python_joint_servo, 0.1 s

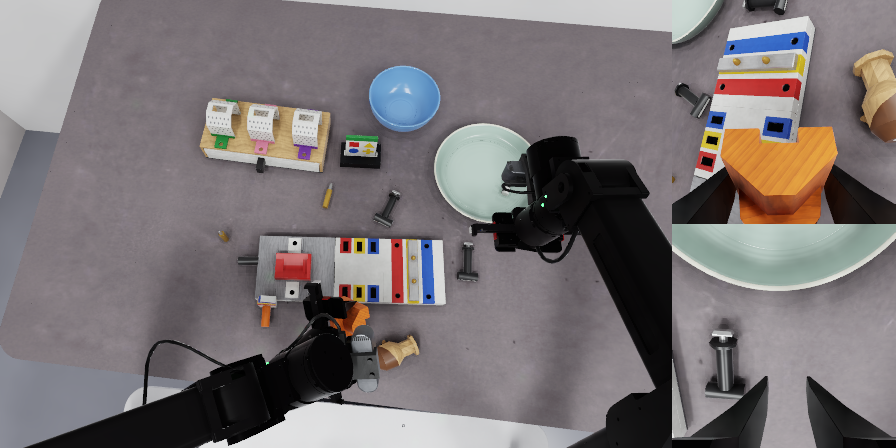R joints 7 109 89 -68 0 2, 360 -263 72, 0 1 -100, 7 -100 -1, 24. L joints -64 82 47 -11 -15 26, 211 -14 99, 53 -47 -70, -85 -25 -47, 50. Camera 144 5 763, 31 3 -95, 9 -100 0
right.servo_j([0.114, 1.907, 1.546, -1.185, 0.002, 0.039])
right.gripper.move(0.024)
left.servo_j([-1.116, 1.437, 0.819, -0.198, -0.268, 0.449])
left.gripper.move(0.050)

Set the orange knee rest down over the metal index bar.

right.gripper.move(0.023)
left.servo_j([-1.093, 1.516, 0.946, -0.303, -0.235, 0.644])
left.gripper.move(0.006)
